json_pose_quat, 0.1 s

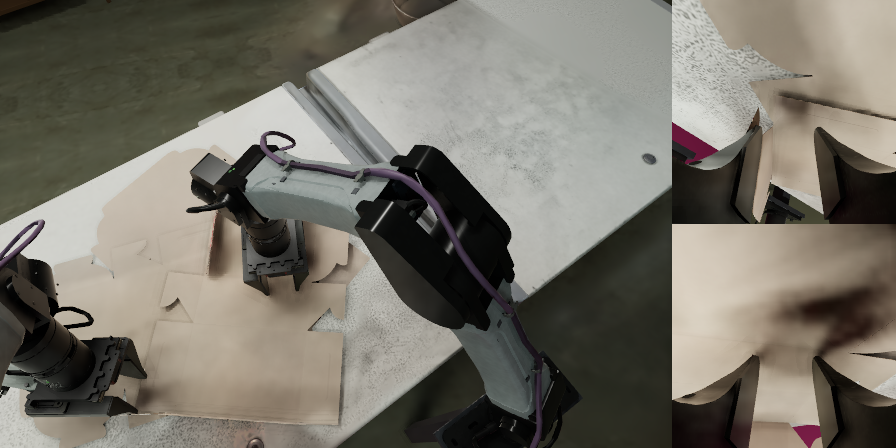R 346 -53 19, -2 -1 -100, -42 -91 1, 44. L 310 203 45, -20 8 -98, 82 -53 -21, 43. Camera 99 -1 685, 39 -25 -89, -54 -84 0
{"right": {"position": [0.346, -0.053, 0.019], "rotation": [0.006, 0.977, -0.215, -0.008], "gripper": 0.044}, "left": {"position": [0.310, 0.203, 0.045], "rotation": [0.081, -0.873, -0.477, 0.069], "gripper": 0.043}}

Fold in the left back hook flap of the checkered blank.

{"right": {"position": [0.346, -0.054, 0.014], "rotation": [0.005, 0.977, -0.211, -0.002], "gripper": 0.043}, "left": {"position": [0.305, 0.214, 0.055], "rotation": [0.088, -0.879, -0.466, 0.049]}}
